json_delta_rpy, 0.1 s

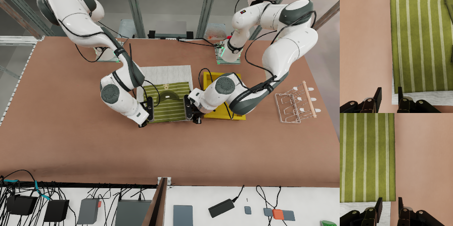R 623 -114 180, -2 21 -98, 100 9 0, 30. L 603 155 183, 2 -20 -98, -100 -8 -1, 30. Camera 839 25 936, -32 0 -95, -1 100 0

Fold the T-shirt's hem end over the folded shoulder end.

{"right": {"position": {"x": -0.1, "y": 1.0, "z": -1.2}, "rotation": {"roll": -0.1, "pitch": 0.2, "yaw": 0.0}, "grip": 0.36}, "left": {"position": {"x": -0.4, "y": -0.8, "z": -1.3}, "grip": 0.36}}
